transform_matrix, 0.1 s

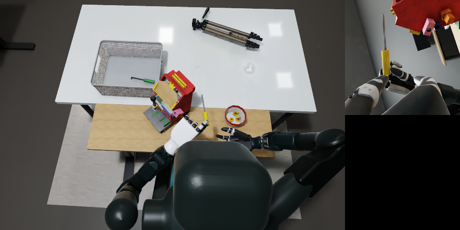R 326 -128 234, 37 90 23, -28 34 -90, 39, tips -28 51 215, -21 105 208, -28 67 143, -46 80 131, -69 90 130. L 347 -68 294, 53 -84 -13, 19 -3 98, 18, tips 8 74 218, 2 114 213, 16 73 152, 34 84 140, 58 94 142. Camera 22 49 1137, 39 3 -92, 3 -100 -1
right matrix: 0.886 -0.283 0.368 0.326 -0.265 0.342 0.902 -0.128 -0.381 -0.896 0.228 0.234; gripper: 0.039; thumb: -0.028 0.051 0.215; index: -0.021 0.105 0.208; middle: -0.028 0.067 0.143; ring: -0.046 0.080 0.131; little: -0.069 0.090 0.130
left matrix: 0.828 0.189 0.528 0.347 0.542 -0.030 -0.840 -0.068 -0.143 0.981 -0.128 0.294; gripper: 0.018; thumb: 0.008 0.074 0.218; index: 0.002 0.114 0.213; middle: 0.016 0.073 0.152; ring: 0.034 0.084 0.140; little: 0.058 0.094 0.142

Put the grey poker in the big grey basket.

right matrix: 0.884 -0.279 0.375 0.315 -0.272 0.346 0.898 -0.143 -0.380 -0.896 0.230 0.234; gripper: 0.053; thumb: -0.028 0.046 0.215; index: -0.021 0.107 0.209
left matrix: 0.821 0.176 0.543 0.354 0.555 -0.023 -0.832 -0.066 -0.134 0.984 -0.117 0.323; gripper: 0.000
